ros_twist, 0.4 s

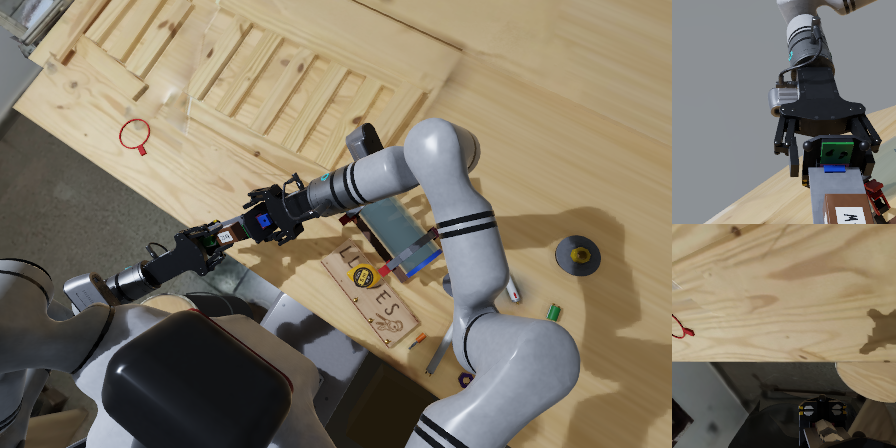R 233 118 223, -52 63 -58, -42 -78 -47, 60. L 165 182 183, 87 -50 -3, -45 -75 -48, 30. Camera 228 -95 763, 11 19 -97, 54 -84 -10

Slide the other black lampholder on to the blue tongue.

right_twist: {linear: {x: 0.013, y: -0.018, z: 0.016}, angular: {x: 0.00, y: 0.00, z: 0.00}}
right_gripper: {position: 0.062}
left_twist: {linear: {x: 0.000, y: 0.003, z: -0.001}, angular: {x: 0.00, y: 0.00, z: 0.00}}
left_gripper: {position: 0.000}
